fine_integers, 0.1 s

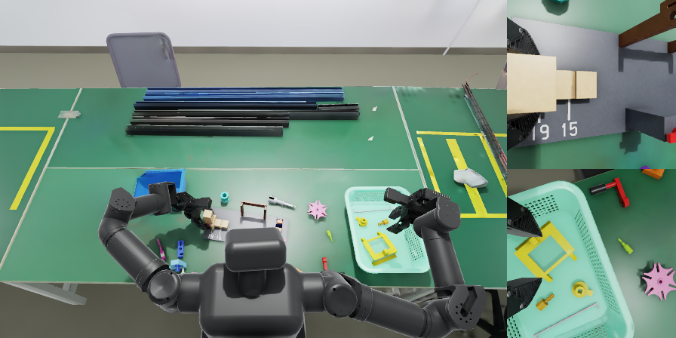R 318 -546 251, 6 16 -98, 94 -35 0, 51. L 404 207 27, -8 -49 -87, -99 16 1, 60. Camera -161 -12 1384, 54 1 -84, 1 -100 -1
31830,-54593,25055,-24876,-17345,-2163,5088,40429,20739,2712,17614,-20582,4559,5998

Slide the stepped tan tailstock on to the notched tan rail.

31829,-54604,25057,-24877,-17354,-2159,5008,40247,19980,2789,17546,-20589,4566,1914
